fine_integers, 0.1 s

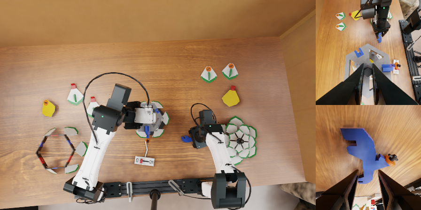R 228 -215 19, -15 21 -97, -96 -25 10, 42. L 332 6 250, -4 -60 -80, -100 5 1, 16. Camera 271 -28 1115, 12 -2 -99, -4 -100 1
22771,-21485,1902,-24000,18818,3862,4177,33249,605,24989,17982,-18816,5925,1613

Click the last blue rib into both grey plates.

22788,-21487,1923,-24013,18794,3854,4139,33450,279,24876,17825,-18671,5867,1392
